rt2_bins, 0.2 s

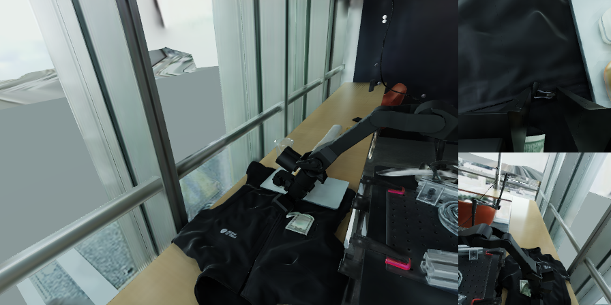R 580 -41 34, 44 -8 -89, -17 -99 1, 31. Camera 338 563 557, 56 -72 -42, -81 -57 -10

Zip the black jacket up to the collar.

0 125 154 129 127 129 133 183
